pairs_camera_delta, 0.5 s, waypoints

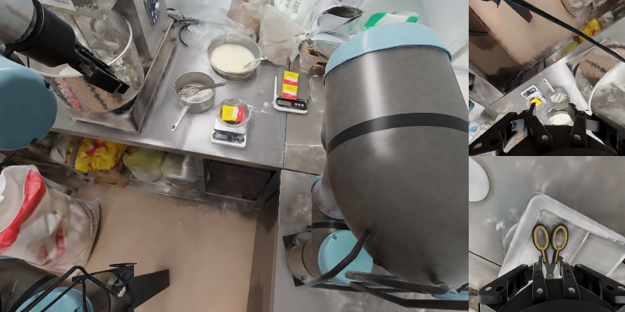R 479 181 743, -18 20 96, -92 32 -24, 33. L -254 -163 458, 22 11 97, -71 -66 24, 68. Camera 740, 10 -42 -90

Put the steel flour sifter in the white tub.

R: position x=+7 y=-39 z=-59 rotation rx=+0.0 ry=+0.1 rz=+0.4 grip=+55 | L: position x=+0 y=+0 z=+0 rotation rx=+0.0 ry=+0.0 rz=-0.1
